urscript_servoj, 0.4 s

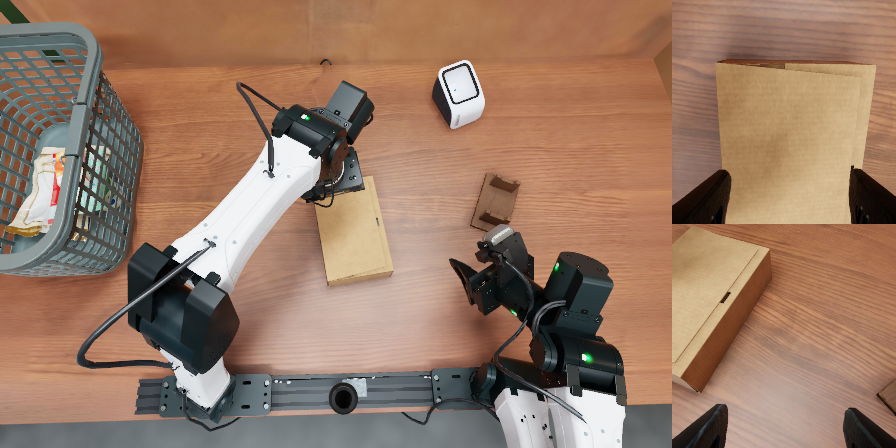R joints -13 33 26 -40 -33 -29, 217 -203 150, 70 41 -58, 50 -86 0, 54. L joints -31 112 99 -66 -1 -44, 355 23 152, 18 -11 -98, 17 -98 14, 54. Camera 60 30 793, 33 -1 -95, -3 -100 0
servoj([-0.2256, 0.5725, 0.4461, -0.6940, -0.5841, -0.5126]) # right
rq_move(114) # right
servoj([-0.5437, 1.9480, 1.7357, -1.1534, -0.0109, -0.7696]) # left
rq_move(114) # left

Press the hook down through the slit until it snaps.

servoj([-0.2392, 0.5896, 0.4706, -0.6904, -0.6115, -0.5261]) # right
rq_move(112) # right
servoj([-0.3685, 1.6612, 1.5447, -1.2196, 0.0564, -0.5744]) # left
rq_move(111) # left
